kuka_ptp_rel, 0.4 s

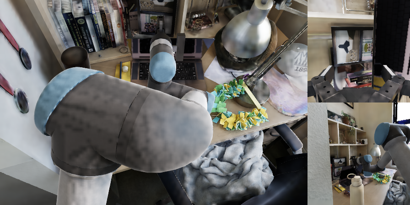R joints -180 -51 97 -208 -69 83, 790 226 251, 88 36 -30, -28 -11 -95, 85. Camera 154 1 787, 50 20 -84, 37 -93 0

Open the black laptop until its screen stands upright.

PTP_REL {A1 1.85, A2 5.70, A3 -12.64, A4 5.52, A5 -1.42, A6 0.97}
GRIP(84.6)
